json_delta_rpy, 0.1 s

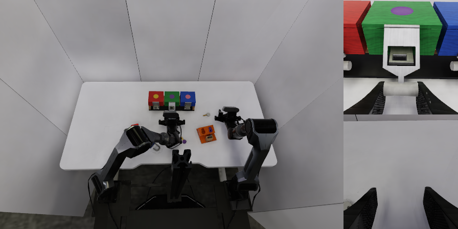R 424 -311 67, 88 -1 -48, -1 -100 0, 52. L 400 3 70, 90 -1 -43, -1 -100 0, 34. Camera -140 27 1003, 50 -2 -86, -1 -100 2

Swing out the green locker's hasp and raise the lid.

{"right": {"grip": 0.52}, "left": {"grip": 0.00}}
